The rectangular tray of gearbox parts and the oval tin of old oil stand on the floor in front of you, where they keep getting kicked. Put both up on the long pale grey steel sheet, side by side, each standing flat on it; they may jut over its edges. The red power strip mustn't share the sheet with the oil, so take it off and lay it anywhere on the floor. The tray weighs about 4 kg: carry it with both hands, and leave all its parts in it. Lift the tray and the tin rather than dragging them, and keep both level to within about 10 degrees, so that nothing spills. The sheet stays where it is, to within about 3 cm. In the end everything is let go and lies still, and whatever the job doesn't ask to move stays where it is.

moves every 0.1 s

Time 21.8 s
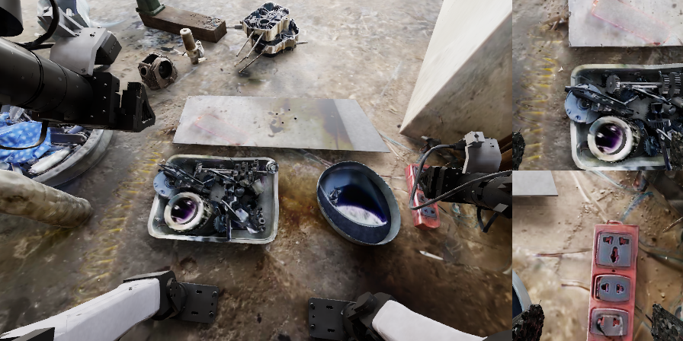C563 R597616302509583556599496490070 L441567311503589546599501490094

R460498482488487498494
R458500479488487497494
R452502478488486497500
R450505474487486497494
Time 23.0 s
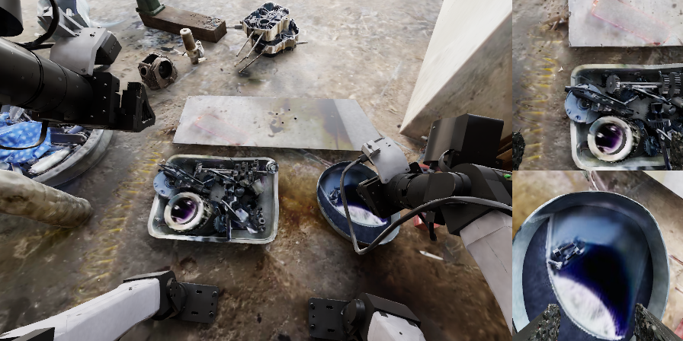C563 R554611295494589544589485543049 L441567311503589546599501490094

R473511471486493495500
R480512473487496494500
R482514475489499495500
R485515477491502496500
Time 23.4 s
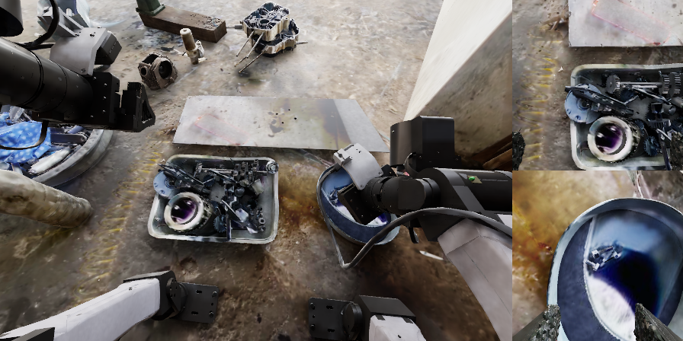C563 R545612292491592539583486553049 L441567311503589546599501490094

R489516478492504496500
R494513481493506496500
R497511484495506496500
R500510487496506496500
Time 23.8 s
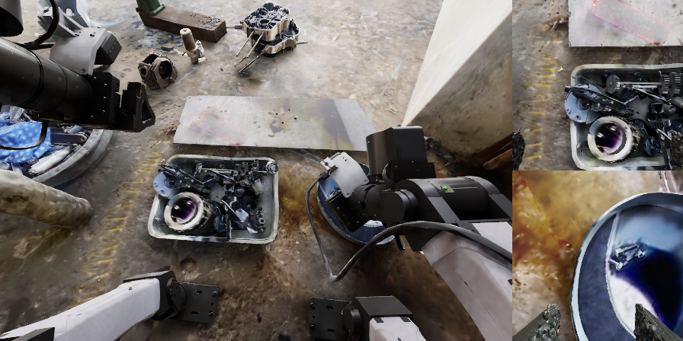C563 R540615289491593535584487553049 L441567311503589546599501490094

R501510488496505496500
R500510491497505496500
R500509492498504496500
R500509493498504496500
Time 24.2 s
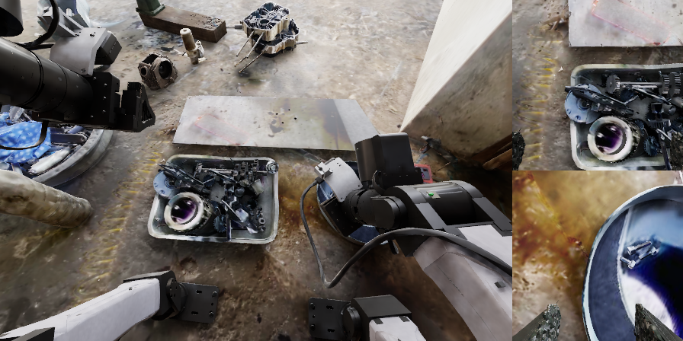C563 R538618287492594533584488553049 L441567311503589546599501490094

R503506494499504496500
R504504495499504496500
R506503495499504496500
R506503495499503496500
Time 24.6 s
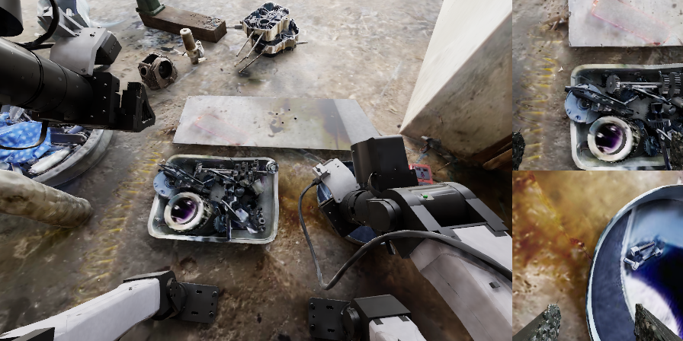C563 R538618287492594534584489553049 L441567311503589546599501490094

R506503495499503496500
R506503494499503496500
R506503494499503496500
R506503494499503496500
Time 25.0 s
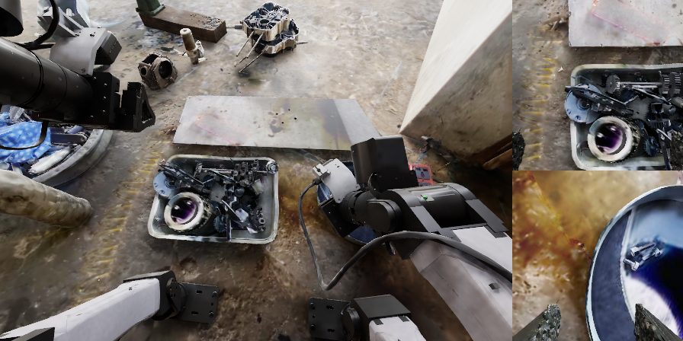C563 R538619287492594534584488552049 L441567311503589546599501490094

R506503495498503496500
R506503495498503496500
R506503494498503496500
R506503494498503496500
R506503495498503496500
R506503495498503496500
R506503495498503496500
R506503494498503496500
R506503495498503496500
R505503495498503497500
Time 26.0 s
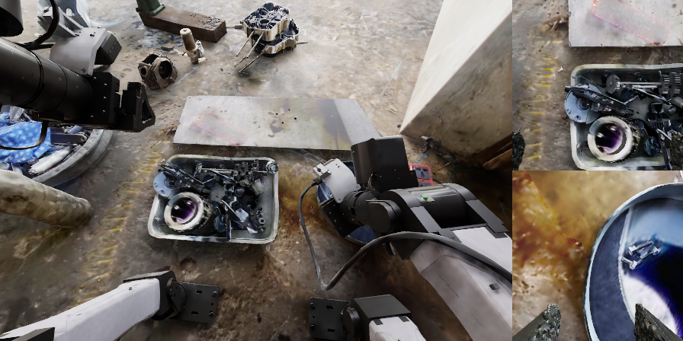C563 R538619287493594534585488552049 L441567311503589546599501490094

R504503494498502497500
R504503494498502497500
R504503494498502497500
R504503494498502497500
R504503494498502497500
R503503494498501497500
R503503494498501497500
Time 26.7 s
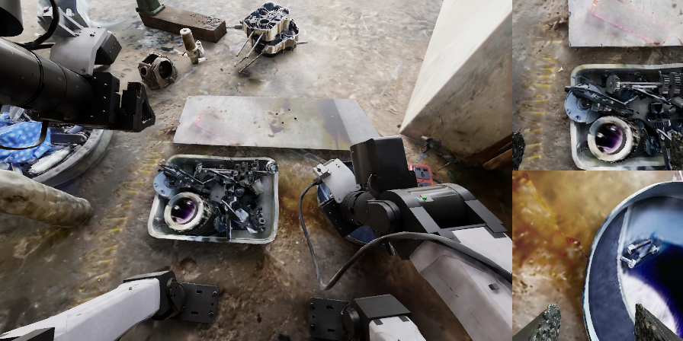C563 R538619287494594534585487551049 L441567311503589546599501490094

R503502495498501498500
R503502495
R503502495
R503509494
R502516494498502498500
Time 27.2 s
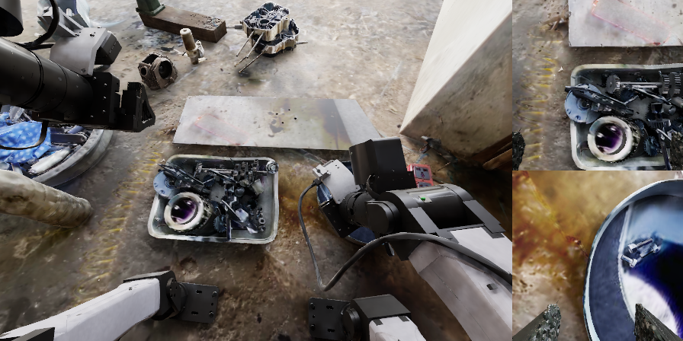C563 R538620286494594533585487551049 L441567311503589546599501490094

R502524495499502498500
R502526498
R502524501
R501522504
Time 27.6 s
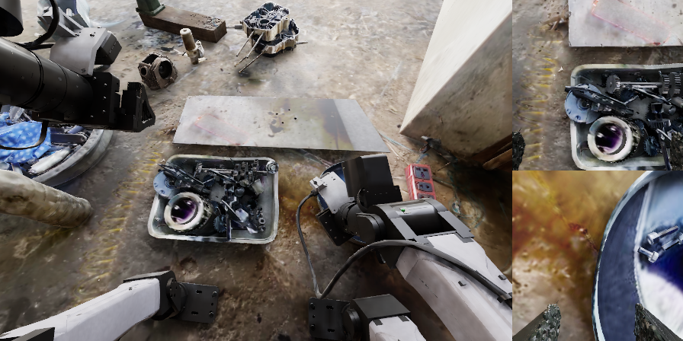C563 R539628284495595532585488551049 L441567311503589546599501490094

R501520505
R501520505
R502518504
R502516503
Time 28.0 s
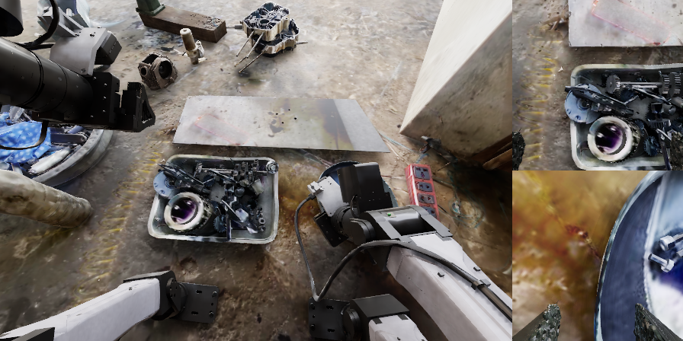C563 R538634285495594533585487551049 L441567311503589546599501490094

R502511503
R502508502
R502506501
R502506500
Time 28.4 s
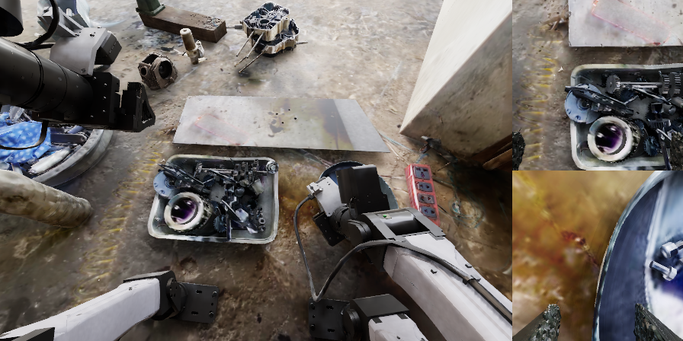C563 R538636286495594535585486550049 L441567311503589546599501490094

R502505498498502499460
R502505498498502499460
R502504497498501499470
R502504497498501498490
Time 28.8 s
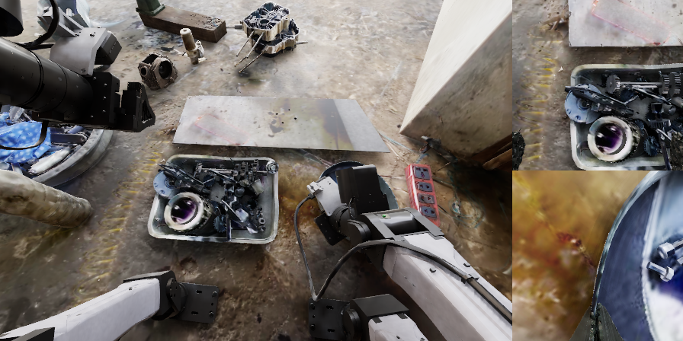C563 R539636286496594535586485550003 L441567311503589546599501490094

R502505496497501499500
R501505496
R501505496
R501500496
R501495496
R501484496
R501473496
R501462497
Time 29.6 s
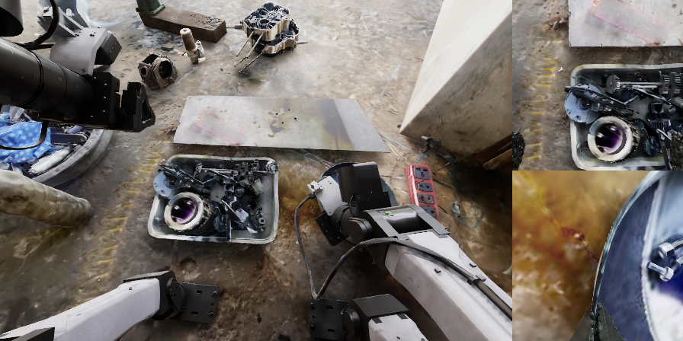C563 R539633285496595532586487550003 L441567311503589546599501490094

R501455500
R501458502
R501465500
R502477498
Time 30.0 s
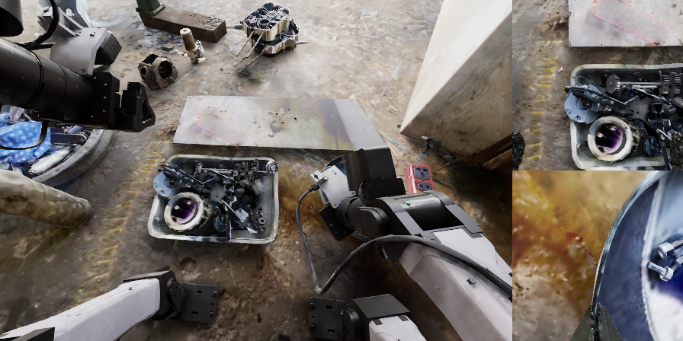C563 R538624286495595532586487550003 L441567311503589546599501490094

R502484498
R502487500
R501486503
R501486505504501499497
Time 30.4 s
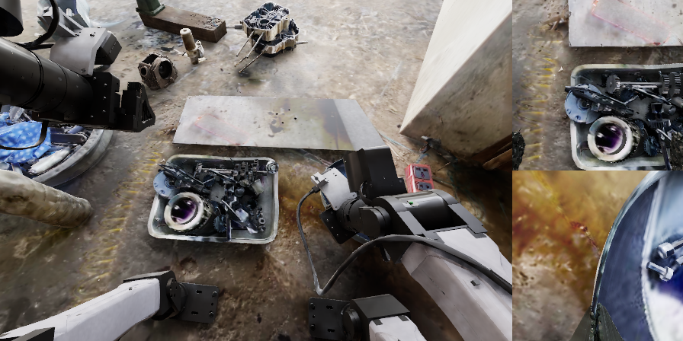C563 R539624284496596529586488550003 L441567311503589546599501490094

R501485506504501499497
R501486506504501499497
R501486506504500499497
R501486506504500499497
R501486506504500499497
R501486506504500499497
R501486506504500499497
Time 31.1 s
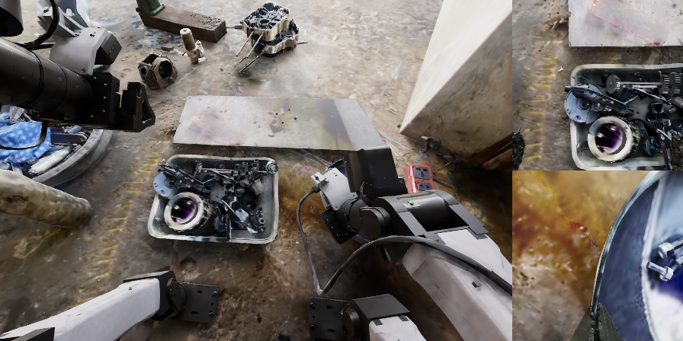C563 R539623284496595530586488550003 L441567311503589546599501490094

R501486506504500499497
R501487506504500499497
R501492505
R502497502
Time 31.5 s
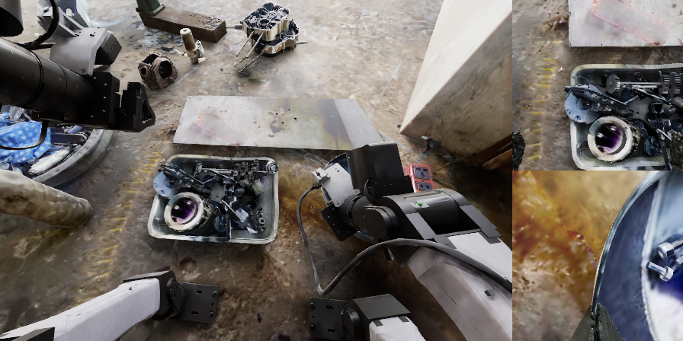C563 R538620285495594533586487550003 L441567311503589546599501490094

R502499500
hold
R502499501
R502499501
R502499501
R502499501
R502499501
R502499501
R502499501
R502499512500502499497
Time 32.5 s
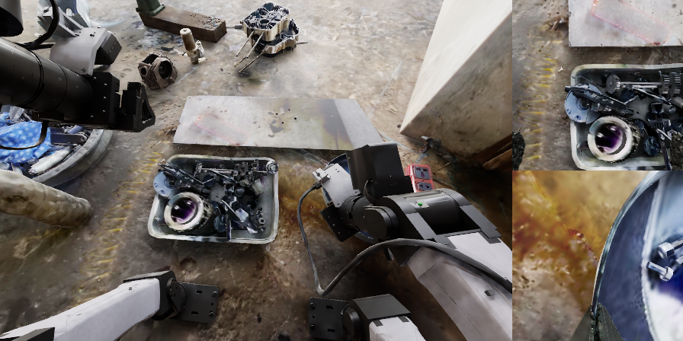C563 R539620285496594533586487549003 L441567311503589546599501490094

R502498522500503499497
R502499536499506499497
R503501545499508499497
R503501545501509500497
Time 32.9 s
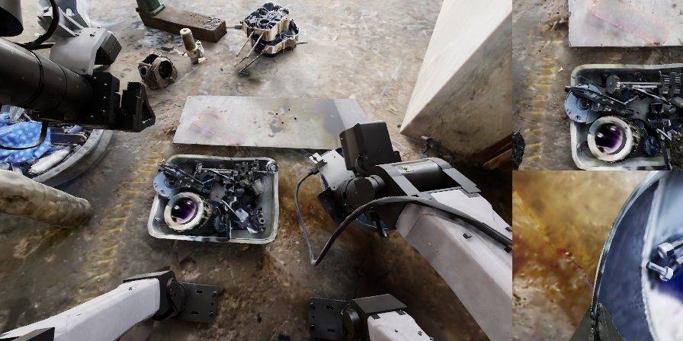C563 R538620293498596529587488548003 L441567311503589546599501490094

R503500548503509500497
R504500550503510500497
R506501547502510500497
R507502549502510500497
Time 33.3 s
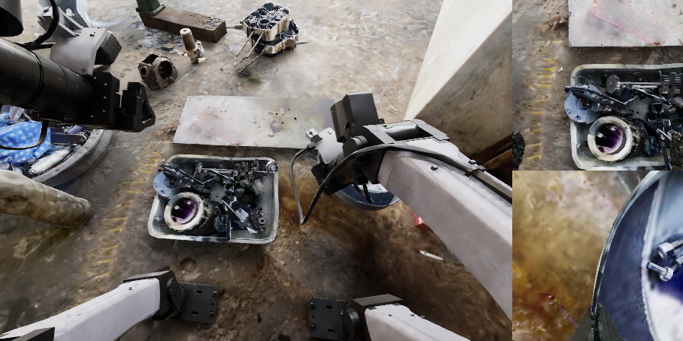C563 R537619307499596529590488542003 L441567311503589546599501490094

R508502548501511500497
R507503545501510500497
R508504545500510499497
R508505544500511499497
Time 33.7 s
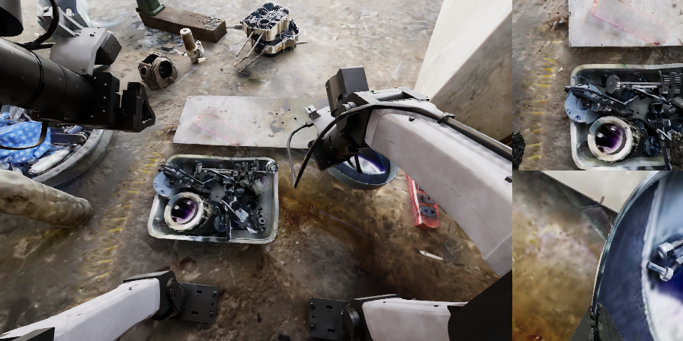C563 R537617321501595531593487536003 L441567311503589546599501490094

R509506540499511499497
R510508538497511499497
R511510537496511499497
R511511533495511499497
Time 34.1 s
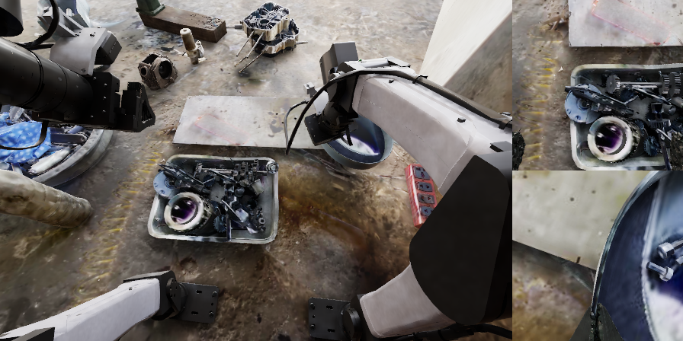C563 R537616336503594533595487528003 L441567311503589546599501490094

R511512533494511499497
R512513532493511499497
R512513530493511499497
R513516528493511498497
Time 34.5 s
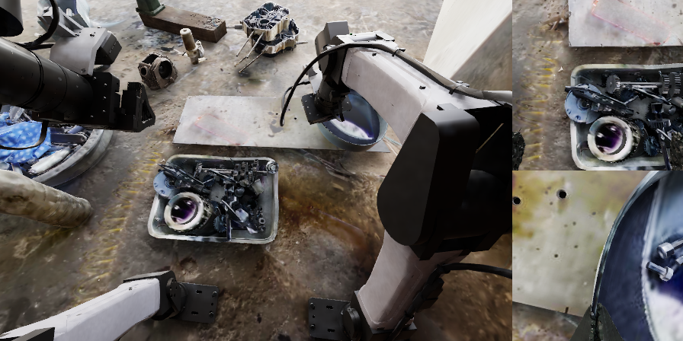C563 R537615350505594533597487521003 L441567311503589546599501490094

R513519526492512498497
R513526522492510498497
R513533516492508498497
R514541505492506498497
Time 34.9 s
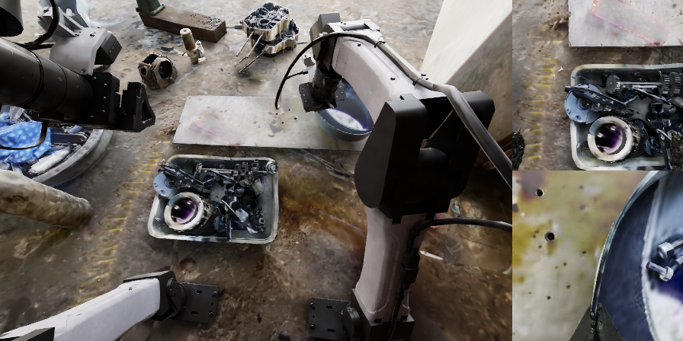C563 R537618360507595531598488515003 L441567311503589546599501490094

R514541501493505498497
R513536500494504499497
R512534502496503499497
R512535503496503499497
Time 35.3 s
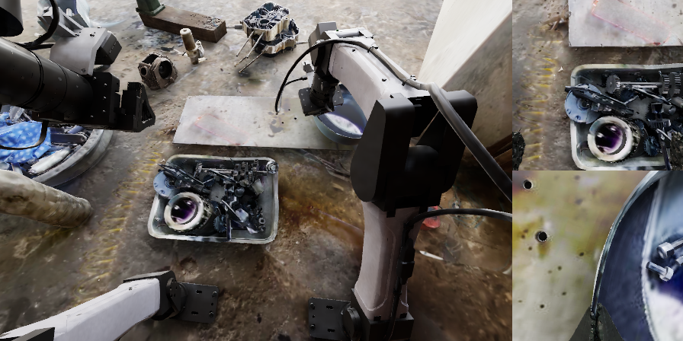C563 R538622360508596528598488515003 L441567311503589546599501490094

R511535503497503499497
R511534501496503499497
R511534499496503499497
R511535498496503499497
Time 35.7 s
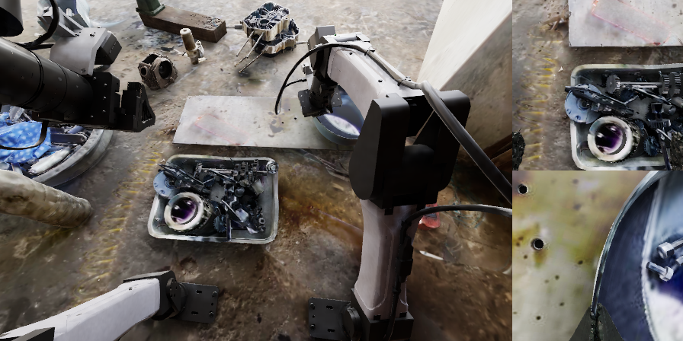C563 R538625361508595529598488515003 L441567311503589546599501490094

R511536498496503499497
R511536497496503499497
R510532498496503499497
R510530497496503499497
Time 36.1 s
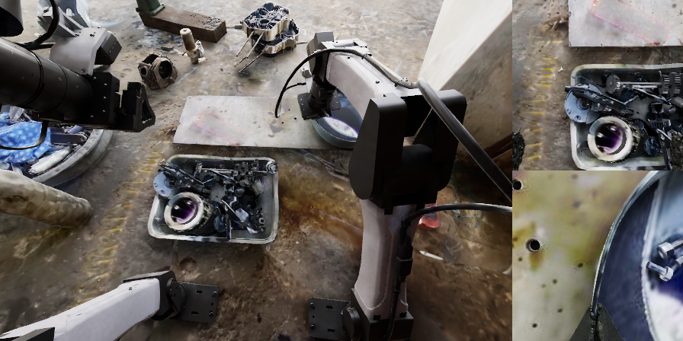C563 R538627361508595529598488515003 L441567311503589546599501490094

R510527497496503499497
R511527497496503499497
R511527496496503499497
R511527496496503499497
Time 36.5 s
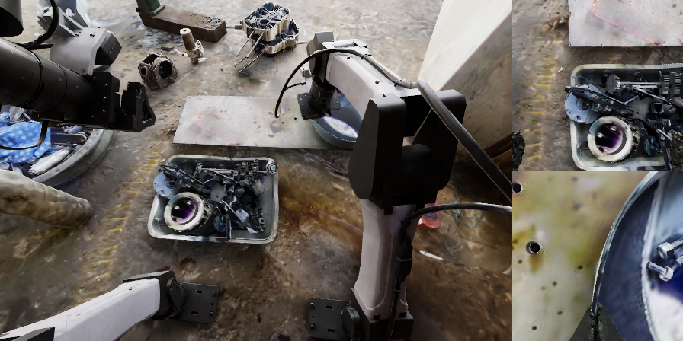C563 R538627362508595529598488515003 L441567311503589546599501490094

R511527496496503499497
R511526496496503499497
R510525496496503499497
R511525496496503499497
R511525496496503499497
R511525496496503499497
R510525496496503499497
R511525496496503499497
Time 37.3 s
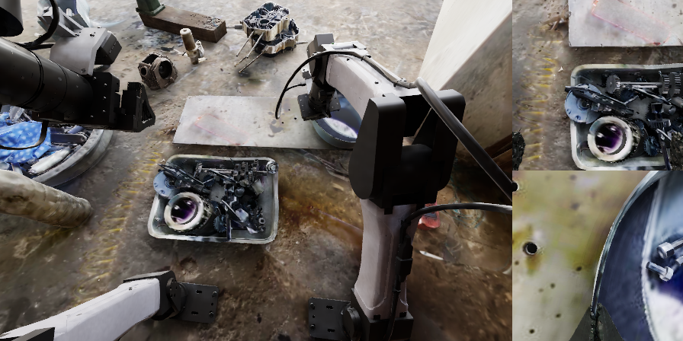C563 R538629362508595529598488514003 L441567311503589546599501490094

R509523496496503499497
R508519497497502499497
R507517498497502499497
R507517497497502499497
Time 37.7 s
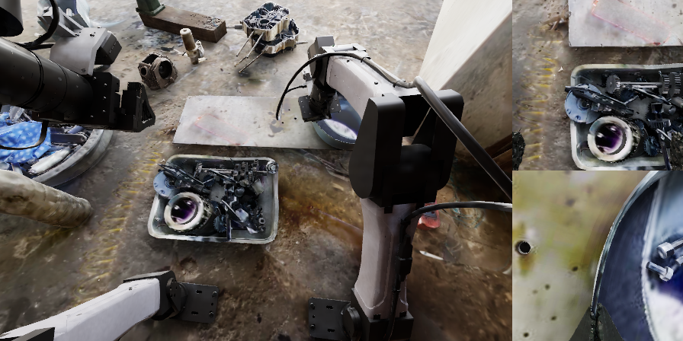C563 R539630361508596528598488514003 L441567311503589546599501490094

R507517497497502499497
R507517497497502499497
R507517497497502499497
R507517497497502499497
R507517497497502499497
R506515497497502499497
R505513496497501499497
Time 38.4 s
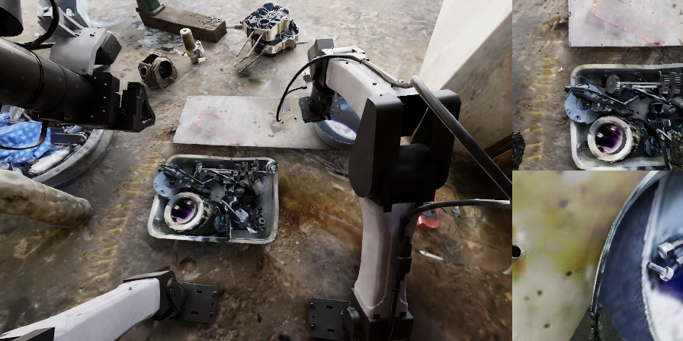C563 R540631362510595529598486513003 L441567311503589546599501490094

R503511495497501500497
R502510495497501501497
R502510495496501501497
R502507495497501501527 L498504499499500499500
R502503496498501501527 L496508497498500498500
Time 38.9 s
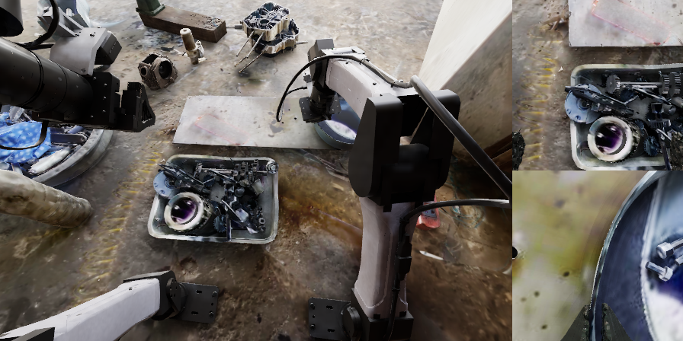C563 R540631362510595529598485512018 L441567311503589546600501490094

R501499497499501501520 L493517494497501496491
R499494497500500502500 L490524491495501494491
R496483498503500502500 L488528489496502492487
R496471499505499503500 L488528489497503491492
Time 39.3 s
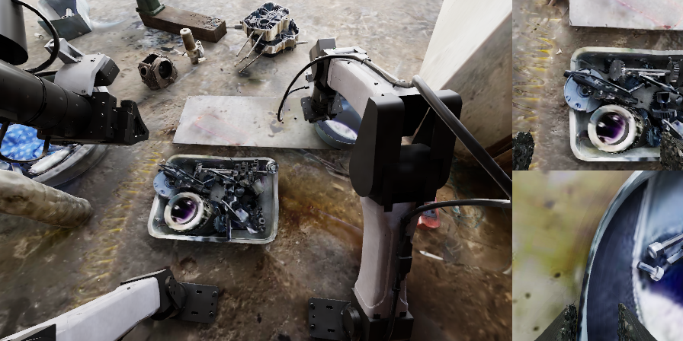C563 R541631362511595529598485512029 L436576307507592538600495494080

R496456499508499503500 L488529489498504491488
R496441500512499503500 L489529490498505490491
R496446499511499503500 L496519495500506493495
R492447491510500504500 L496519495500506493491
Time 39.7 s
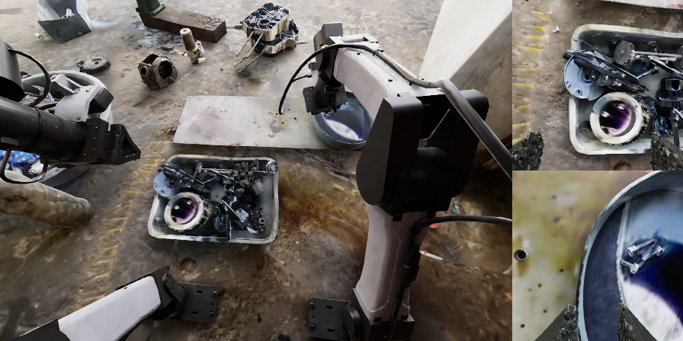C563 R541620363511592537598484510029 L431585304514593533599487495068

R489453484510500505500 L494522494499505492492
R489464482507500505500 L494521494498504492495
R483470476505501509500 L494522494497504492491
R477477471504502513500 L495523495497505492491
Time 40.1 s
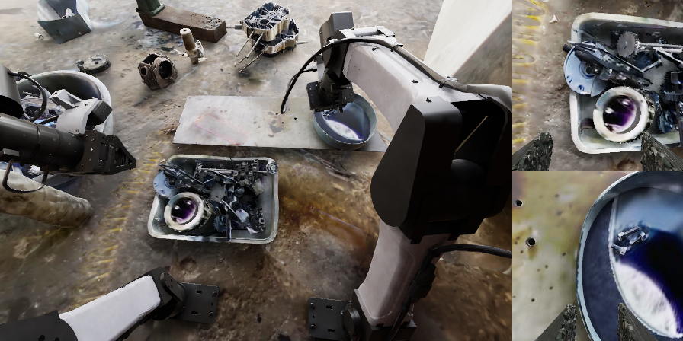C563 R542613357511591540599486506029 L427591301519593530598482494056

R473485465502501515500 L495525493497504491500
R468486462502501517500 L494526492496503491492
R463485463503500518500 L494526492497503491492
R461485463503500519500 L494525493497503491495
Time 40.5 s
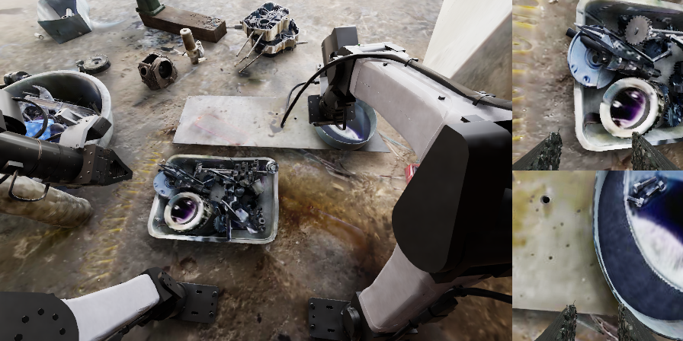C563 R538614345504592538600495502029 L423598299525594525597476495047

R460485462503500519500 L494526492496503490491
R461486461503500519500 L495526492496504490491
R462487461502500519500 L496525491496503490500
R462488461502500519500 L499521492497503491494
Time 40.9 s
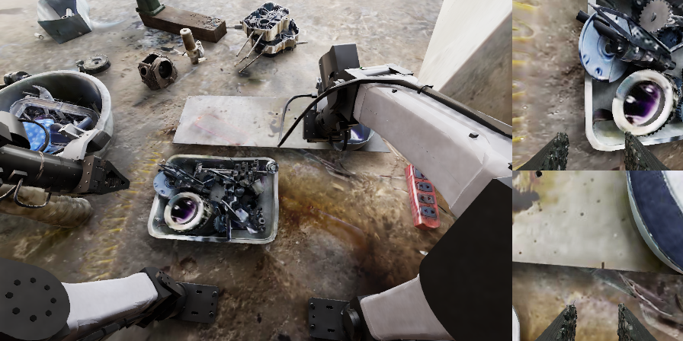C563 R532614332494592538600507498029 L419606297530593521595470496037

R462489461502500520500 L502516494497503491494
R463490460501500519500 L504513495497502491500
R463490459501501520500 L506515494498502492500
R463490461501501520500 L506516494499501493500
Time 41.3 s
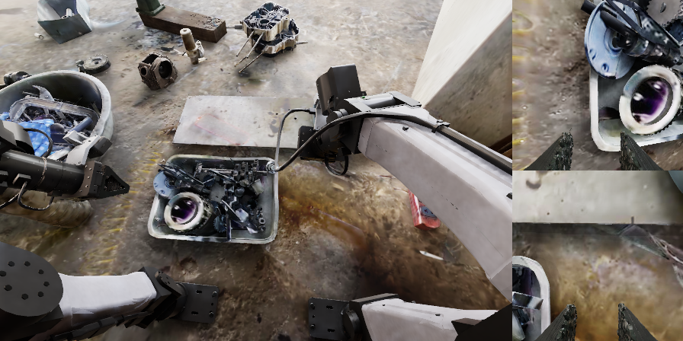C563 R525615320485591538598519494029 L418610296533593518594467495033

R465491463501500520500 L507516494499501494500
R471490475501499516500 L507512496500501494500
R473494481501498514500 L508513496500501494500
R473498484501498511500 L509515496500501494500
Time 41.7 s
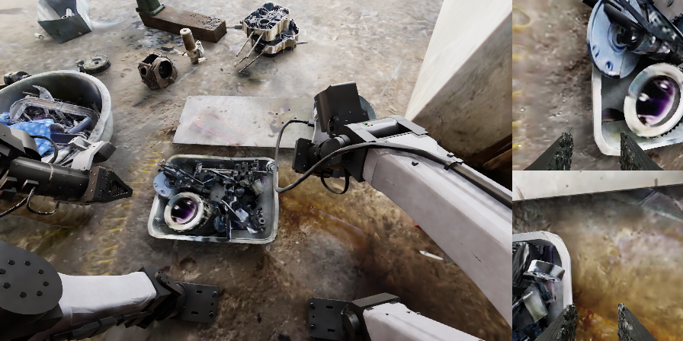C563 R521616313478589539596528491029 L418613295534592518594467495033

R474501482500497510500 L509516496499500494500
R478496486501497509500 L508512497499500495500
R481495492502497508500 L508509498500500495500
R481496494502497508500 L509508497499500495500
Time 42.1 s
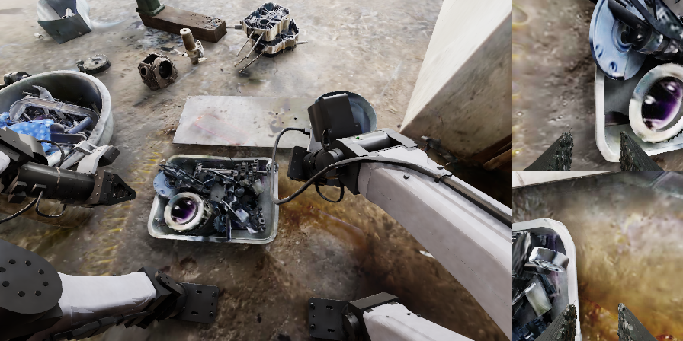C563 R518618310476589539595530490029 L418616295534592519594467495033

R481499493502496507500 L510508496499500494500
R481500493501496507500 L510507496499500494500
R482500493501496506500 L511507496499500494500
R482500494501496506500 L511507496499500494500
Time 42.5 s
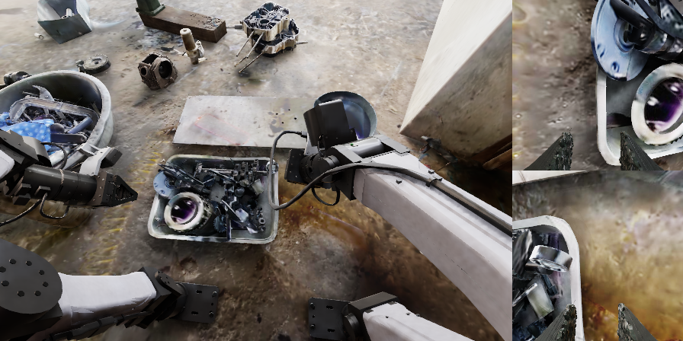C563 R516620310475588540594531490029 L418618295534592519594467494033

R484500494501496506500 L511506496499500494500
R486499494501496505500 L511504497499500494500
R487497494500496505500 L510503497499500494500
R487496494500496505500 L510503497499500494500
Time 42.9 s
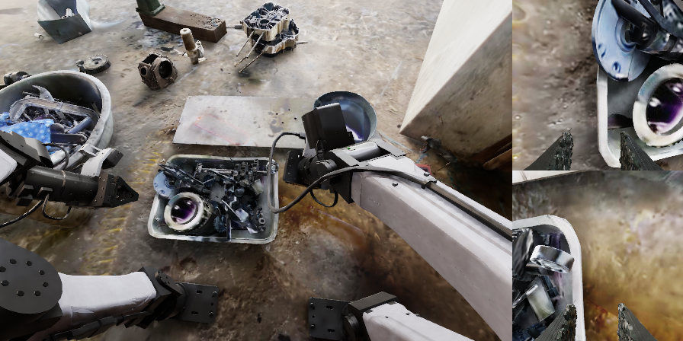C563 R516621310474588540594532490029 L418619295533592519594467494033

R487496494500496505500 L511503496499500494500
R487496493500496505500 L511502496499500494500
R487496493500496505500 L511502496498500494500
R487496493499495505500 L511502496499500494500
